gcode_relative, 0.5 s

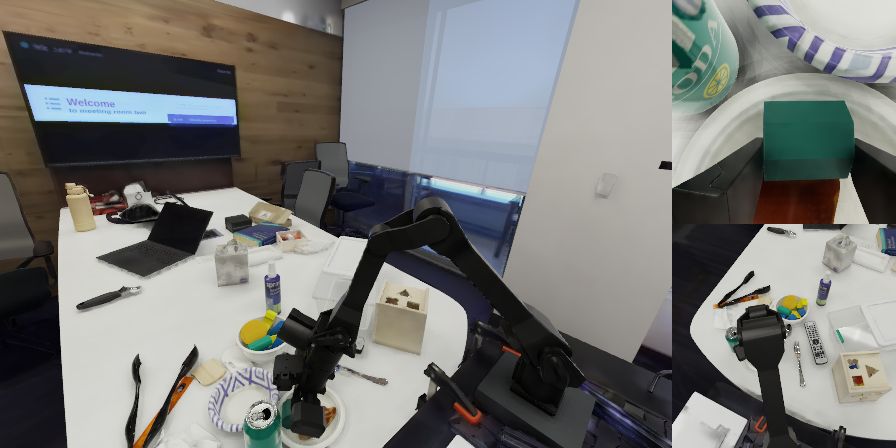R 335 269 38, 24 32 -92, 81 -59 1, 37. Camera -33 505 612, 70 -63 -34, -66 -75 4

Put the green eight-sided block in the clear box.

G91 G1 X-3.5 Y-3.3 Z36.6 A0.0 B0.0 C0.0 S31.2
